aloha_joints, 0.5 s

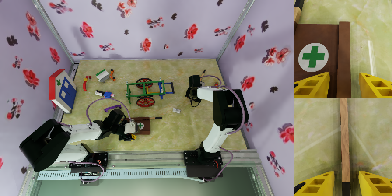R joints 5 105 54 -13 16 30, 393 -325 13, 43 -25 -86, -50 -87 0, 32. L joints -43 78 18 5 30 37, 141 66 23, 3 -71 -71, -100 -4 0, 38. Camera -106 -5 847, 50 -1 -86, -1 -100 0
[-0.753, 1.366, 0.319, 0.086, 0.531, 0.642, 0.41, 0.093, 1.840, 0.941, -0.223, 0.284, 0.525, 0.34]

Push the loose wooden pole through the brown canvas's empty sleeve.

[-0.754, 1.363, 0.321, 0.084, 0.529, 0.642, 0.00, 0.090, 1.840, 0.942, -0.220, 0.277, 0.518, 0.00]
